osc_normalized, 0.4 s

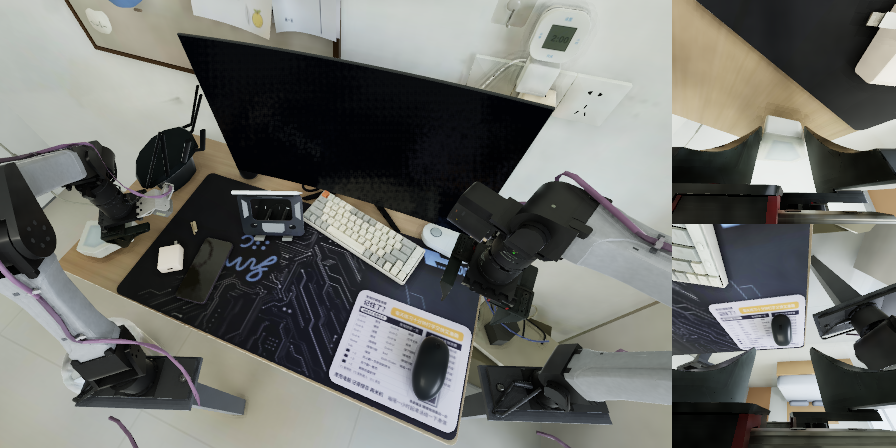R 117 -231 150, 3 0 -100, -46 -89 -1, 87. L 328 547 29, 4 -1 -100, -94 -33 -3, 67. Camera -84 -5 719, 54 3 -84, 3 -100 -1

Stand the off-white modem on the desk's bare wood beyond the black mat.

[0.000, 0.000, 0.000, 0.000, 0.000, 0.000, -1.00, -0.001, 0.000, -0.051, -0.002, 0.005, 0.002, 0.25]
